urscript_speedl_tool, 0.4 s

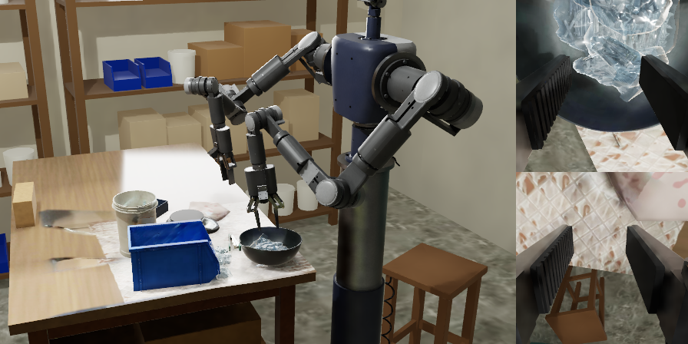R -103 754 1996, 13 99 6, -50 2 86, 38. L 32 812 1737, 15 99 -2, -99 15 -1, 48. Camera 908, 0 34 94, 100 0 0

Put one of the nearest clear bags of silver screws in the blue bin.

speedl(in_tool([0.000, 0.000, 0.000, 0.00, 0.00, 0.00]), a=5) # right
rq_move(120) # right
speedl(in_tool([-0.012, 0.136, -0.007, -0.11, -0.04, 0.13]), a=5) # left
rq_move(83) # left
